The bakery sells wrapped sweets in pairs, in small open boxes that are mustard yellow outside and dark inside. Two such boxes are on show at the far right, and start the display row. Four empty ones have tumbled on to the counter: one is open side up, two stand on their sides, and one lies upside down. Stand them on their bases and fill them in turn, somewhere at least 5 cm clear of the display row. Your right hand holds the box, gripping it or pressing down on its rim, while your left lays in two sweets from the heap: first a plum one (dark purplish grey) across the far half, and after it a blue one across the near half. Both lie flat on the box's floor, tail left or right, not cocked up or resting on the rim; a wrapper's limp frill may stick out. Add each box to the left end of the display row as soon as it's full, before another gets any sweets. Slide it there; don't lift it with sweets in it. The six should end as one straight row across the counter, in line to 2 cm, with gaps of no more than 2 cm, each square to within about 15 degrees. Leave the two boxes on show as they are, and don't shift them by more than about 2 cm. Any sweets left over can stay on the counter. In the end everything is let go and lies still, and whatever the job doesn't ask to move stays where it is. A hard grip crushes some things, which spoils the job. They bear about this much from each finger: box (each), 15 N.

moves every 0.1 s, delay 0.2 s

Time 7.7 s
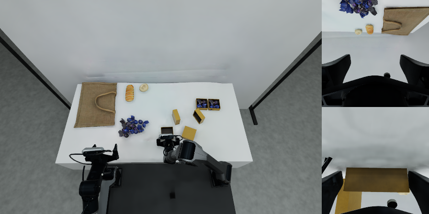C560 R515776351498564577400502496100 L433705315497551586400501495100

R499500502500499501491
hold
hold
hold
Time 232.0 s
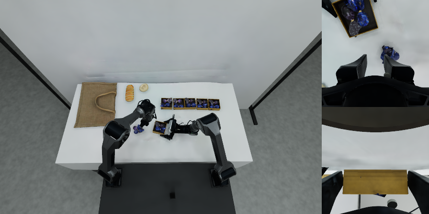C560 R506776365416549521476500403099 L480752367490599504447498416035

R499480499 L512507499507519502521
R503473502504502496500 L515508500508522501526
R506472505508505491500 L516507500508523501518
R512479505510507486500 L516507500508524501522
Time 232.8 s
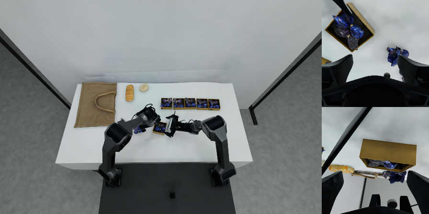C560 R510764368425557534471518406099 L484757364489598517418501443093

R530493496507508479500 L517506499509525501500
R535493495504509478500 L517506500509524501500
R539492495502510478500 L517506500509524501500
R542492493497510480500 L518506500508524501500
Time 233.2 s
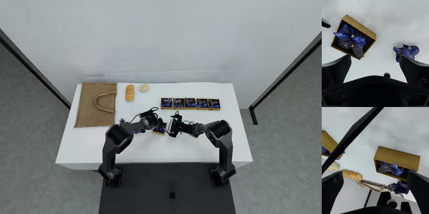C560 R517761368440565546469534411099 L487759363492596526407502463098

R544491491494510481500 L518506499508523501500
R532495491493508487500 L515504499506517500500
R532498488489507491500 L515504497505517500500
R537499487486509494500 L515506496505518500500
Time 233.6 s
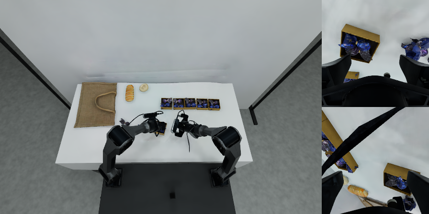C560 R531757367463578551470543415099 L491761363497593536400501491098

R532499490488508496500 L514505496504516500500
R529498487485507500500 L516506493504518500500
R524496486484507504500 L517506492503518500500
R518495488487506505500 L515506492502516500500
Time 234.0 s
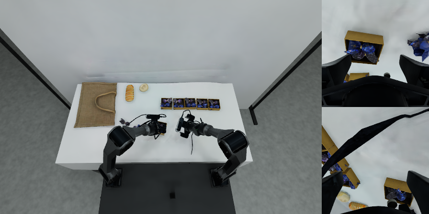C560 R543756364475586544466535413099 L494763362503592540400499508098

R511491490488505508500 L512505494501510499500
R508488492490504510500 L508504496500505499500
R506487493490504511500 L506503497
R501490496494503508500 L505503498
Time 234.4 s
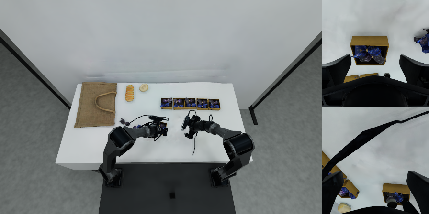C560 R550755360473591532458519411099 L497764361508591541402498522098

R498490497496502508500 L505503498
R498489499497501508500 L505503498
R498488499497501509500 L504503498
R497488499497501509500 L503503498
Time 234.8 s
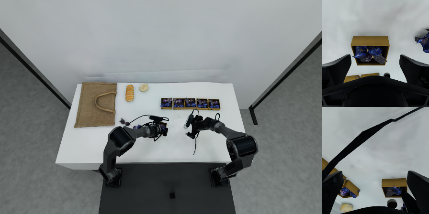C560 R551752359467590528454510412099 L497764361508591541403498522098

R497488500498501509500 L502502499
R497488501498501508500
R496490501499500506500
R496493501499500504500
